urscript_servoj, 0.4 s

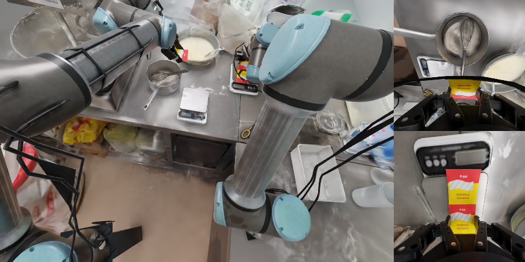R joints 68 -58 104 -165 -90 -1, 708 -449 55, 44 -17 -88, 36 93 0, 59. L joints 59 -55 73 -121 -123 68, 648 -96 189, -13 -56 -82, 98 -22 0, 58. Camera 57 -2 740, 40 -16 -90, -18 -98 10
servoj([1.1807, -1.0054, 1.8191, -2.8722, -1.5666, -0.0143]) # right
rq_move(83) # right
servoj([1.0304, -0.9520, 1.2801, -2.1095, -2.1476, 1.1921]) # left
rq_move(85) # left

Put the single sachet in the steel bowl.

servoj([1.1795, -1.0022, 1.8186, -2.8751, -1.5662, -0.0146]) # right
rq_move(179) # right
rq_move(200) # left
